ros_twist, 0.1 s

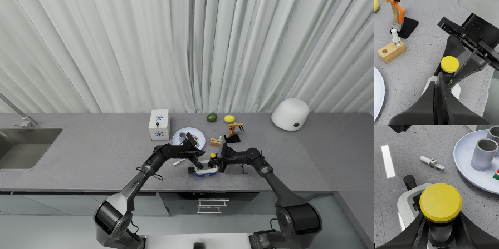R 329 -94 126, 29 75 -59, 93 -37 -1, 22. L 324 -31 200, 33 -73 -60, -91 -42 0, 0. Camera -64 31 822, 69 0 -73, -2 -100 -2

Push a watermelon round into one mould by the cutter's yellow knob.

right_twist: {linear: {x: 0.000, y: 0.000, z: 0.000}, angular: {x: 0.00, y: 0.00, z: 0.00}}
right_gripper: {position: 0.000}
left_twist: {linear: {x: 0.011, y: -0.126, z: 0.027}, angular: {x: -0.07, y: -0.01, z: -0.40}}
left_gripper: {position: 0.000}
